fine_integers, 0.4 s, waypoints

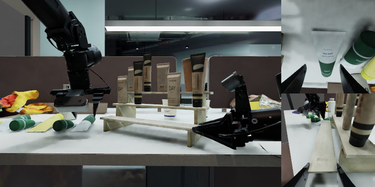R 317 -134 39, 54 83 -17, 84 -55 -1, 49. L 474 180 49, 37 -1 -93, -6 100 -3, 56. Camera -38 -5 116, 100 2 0, 2 -100 0
31715,-13436,3903,-17778,-9540,-14947,4883,47366,18022,4896,-854,27586,-286,5622

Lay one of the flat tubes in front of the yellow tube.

31717,-13436,3902,-17781,-9526,-14938,4167,47052,17038,8673,-6541,25438,-2851,5634
